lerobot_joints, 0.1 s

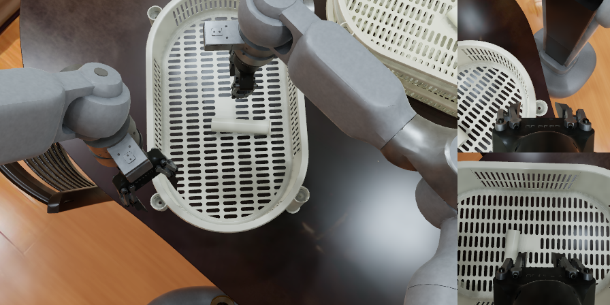R joints 4 75 -47 65 -7 -38 -81, 553 -2 146, -2 18 -98, 99 13 1, 43. L joints -54 -57 119 -108 -39 -9 48, 320 114 182, -28 -24 -93, -65 76 0, 62. Camera 171 -17 1194, 23 1 -97, 6 -100 0
{"right_j1.pos": 4.1, "right_j2.pos": 75.2, "right_j3.pos": -47.0, "right_j4.pos": 65.4, "right_j5.pos": -7.4, "right_j6.pos": -38.1, "right_j7.pos": -81.1, "right_grip.pos": 42, "left_j1.pos": -54.3, "left_j2.pos": -56.8, "left_j3.pos": 119.0, "left_j4.pos": -108.4, "left_j5.pos": -39.1, "left_j6.pos": -9.5, "left_j7.pos": 48.0, "left_grip.pos": 61}

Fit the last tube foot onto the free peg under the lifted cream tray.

{"right_j1.pos": 5.9, "right_j2.pos": 74.9, "right_j3.pos": -50.2, "right_j4.pos": 65.3, "right_j5.pos": -3.0, "right_j6.pos": -38.2, "right_j7.pos": -78.7, "right_grip.pos": 43, "left_j1.pos": -54.3, "left_j2.pos": -56.8, "left_j3.pos": 119.0, "left_j4.pos": -108.4, "left_j5.pos": -39.1, "left_j6.pos": -9.5, "left_j7.pos": 48.0, "left_grip.pos": 61}
